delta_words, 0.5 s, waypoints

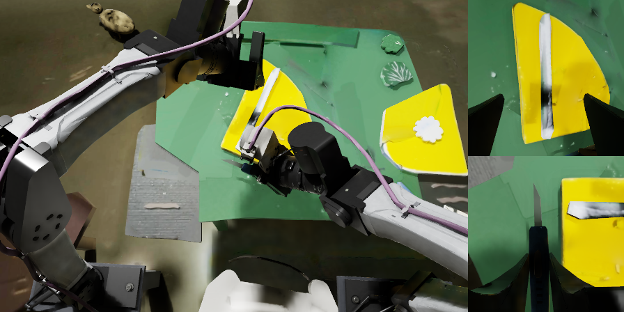R 36 662 184, -71 62 33, 40 -3 92, 21. L 3 588 366, 51 72 47, 85 -34 -40, 87. Camera 723, -2 95 31, 100 2 0

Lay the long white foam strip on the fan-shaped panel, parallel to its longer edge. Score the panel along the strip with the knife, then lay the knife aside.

R right 11 down 37 near 14 tipnear 4 tipright 5 close 21 L right 0 close 1
